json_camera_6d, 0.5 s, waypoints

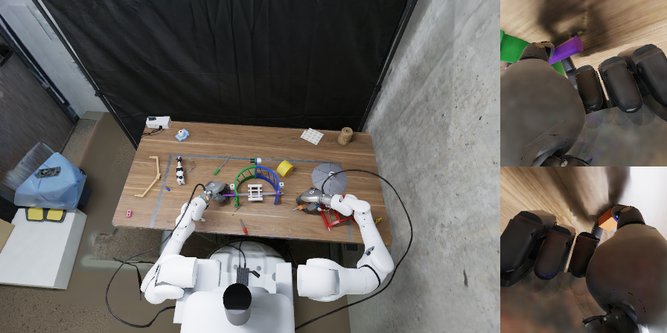R 279 221 1457, -4 53 85, 49 75 -45, 20, tips -70 -148 229, -68 -177 229, -31 -138 134, -12 -143 127, 7 -146 125. L -117 158 1480, 38 46 80, -2 -86 51, 14, tips -49 158 217, -49 182 219, -18 147 127, 0 153 117, 17 159 112. Camera 1378, 1 -51 -86
{"right": {"position": [0.279, 0.221, 1.457], "rotation": [0.871, -0.396, 0.291, 0.489, 0.748, -0.448], "gripper": 0.020, "thumb": [-0.070, -0.148, 0.229], "index": [-0.068, -0.177, 0.229], "middle": [-0.031, -0.138, 0.134], "ring": [-0.012, -0.143, 0.127], "little": [0.007, -0.146, 0.125]}, "left": {"position": [-0.117, 0.158, 1.480], "rotation": [-0.925, 0.212, 0.315, -0.024, -0.861, 0.508], "gripper": 0.014, "thumb": [-0.049, 0.158, 0.217], "index": [-0.049, 0.182, 0.219], "middle": [-0.018, 0.147, 0.127], "ring": [0.000, 0.153, 0.117], "little": [0.017, 0.159, 0.112]}}

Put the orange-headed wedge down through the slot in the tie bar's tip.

{"right": {"position": [0.279, 0.222, 1.462], "rotation": [0.866, -0.401, 0.299, 0.499, 0.745, -0.443], "gripper": 0.047, "thumb": [-0.076, -0.137, 0.231], "index": [-0.072, -0.190, 0.232], "middle": [-0.031, -0.138, 0.134], "ring": [-0.012, -0.143, 0.127], "little": [0.007, -0.146, 0.125]}, "left": {"position": [-0.117, 0.158, 1.480], "rotation": [-0.925, 0.212, 0.314, -0.025, -0.861, 0.508], "gripper": 0.000, "thumb": [-0.049, 0.158, 0.217], "index": [-0.049, 0.182, 0.218], "middle": [-0.018, 0.147, 0.127], "ring": [0.000, 0.153, 0.117], "little": [0.017, 0.159, 0.112]}}
